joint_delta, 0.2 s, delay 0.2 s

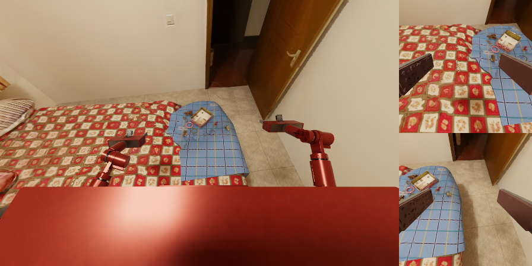R joints 112 -77 -86 -78 17 53 -9, 607 -404 494, 75 1 -67, 1 -100 0, 94. L joints -80 -89 104 -100 17 44 -22, 551 405 444, 74 2 -67, 3 -100 0, 94. Torso joints 401. Base. Camera 113 0 1165, 52 2 -85, 0 -100 -2

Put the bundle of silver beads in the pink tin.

R500500500500500500499500 L500500500500500500499500 T472
